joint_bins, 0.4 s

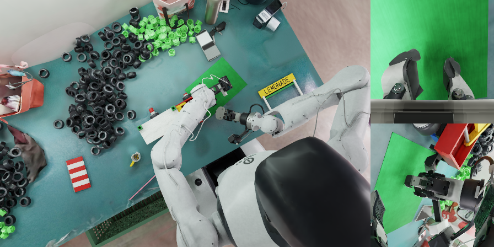R joints -12 -37 -41 -126 -118 0 42, 297 -67 119, 56 55 -62, 36 51 78, 110. L joints 20 -90 11 -56 32 -24 -43, 398 -82 27, 1 -32 -95, -100 -3 0, 26. Camera 296 130 1265, 4 -2 -100, -48 -88 0

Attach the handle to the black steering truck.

122 119 130 132 129 128 134 233 128 128 128 128 128 128 128 56
